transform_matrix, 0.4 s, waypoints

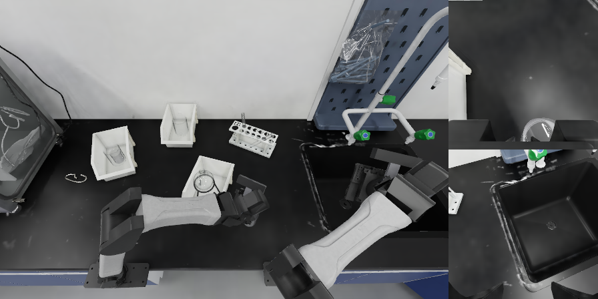R 160 -457 247, 66 -25 -71, -35 -94 0, 62. L 188 -134 59, 56 -30 -78, -48 -88 0, 21. Camera -112 -64 812, 62 0 -78, -1 -100 0
right matrix: 0.665 -0.345 0.662 0.160 -0.243 -0.938 -0.246 -0.457 0.706 0.003 -0.708 0.247; gripper: 0.062
left matrix: 0.681 -0.477 0.555 0.188 -0.370 -0.879 -0.301 -0.134 0.631 -0.001 -0.776 0.059; gripper: 0.021

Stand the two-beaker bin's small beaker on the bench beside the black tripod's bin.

right matrix: 0.667 -0.344 0.660 0.160 -0.243 -0.939 -0.244 -0.456 0.704 0.003 -0.710 0.246
left matrix: 0.676 -0.481 0.559 0.188 -0.368 -0.877 -0.309 -0.134 0.638 0.003 -0.770 0.099
